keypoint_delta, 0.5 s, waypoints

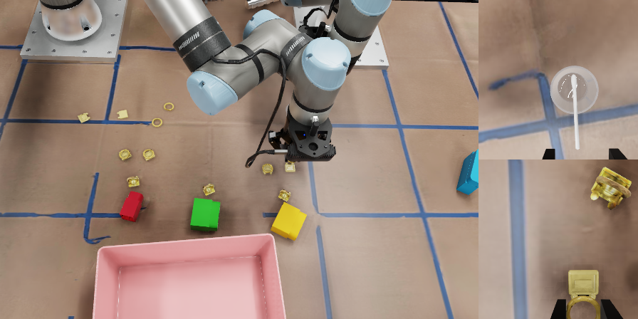R 167 768 448, 0 100 0, -100 0 -3, 24. L 225 720 578, -8 100 1, 16 0 99, 36. Camera 804, 5 87 49, 100 -6 0

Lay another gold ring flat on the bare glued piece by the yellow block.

R498500501491500499510500500 L500500500499500495501500504
